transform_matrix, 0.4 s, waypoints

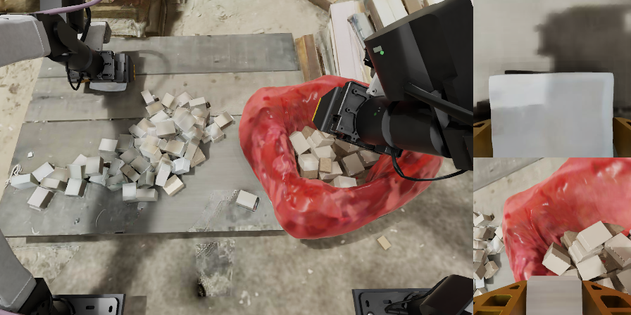R 277 -148 195, 55 17 -82, -19 -93 -32, 34. L 515 304 17, 43 -1 -90, 0 -100 1, 79. Camera 57 9 554, 40 -1 -91, -2 -100 1
right matrix: 0.815 -0.188 0.549 0.277 -0.330 -0.928 0.173 -0.148 0.477 -0.322 -0.818 0.195; gripper: 0.034
left matrix: 0.902 0.000 0.432 0.515 0.005 -1.000 -0.010 0.304 0.432 0.012 -0.902 0.017; gripper: 0.079

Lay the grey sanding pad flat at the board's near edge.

right matrix: 0.815 -0.188 0.548 0.277 -0.330 -0.928 0.172 -0.148 0.477 -0.321 -0.818 0.195; gripper: 0.030
left matrix: 0.904 0.002 0.428 0.504 0.018 -0.999 -0.033 0.302 0.428 0.038 -0.903 0.066; gripper: 0.075
